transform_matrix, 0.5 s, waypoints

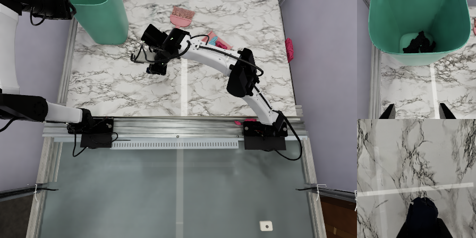R 252 118 88, 3 44 -90, 100 -8 0, 26. L 339 384 321, 60 -4 -80, -5 -100 1, 47. Camera -150 2 812, 23 0 -97, 1 -100 1
right matrix: 0.070 0.997 0.029 0.252 0.895 -0.076 0.439 0.118 0.440 -0.005 -0.898 0.088; gripper: 0.026
left matrix: 0.797 -0.047 0.602 0.339 -0.032 -0.999 -0.036 0.384 0.603 0.010 -0.798 0.321; gripper: 0.047

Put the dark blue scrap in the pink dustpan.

right matrix: -0.113 0.991 -0.070 0.346 0.886 0.133 0.444 -0.055 0.449 -0.011 -0.893 0.102; gripper: 0.023
left matrix: 0.797 -0.047 0.602 0.339 -0.032 -0.999 -0.037 0.384 0.603 0.010 -0.798 0.321
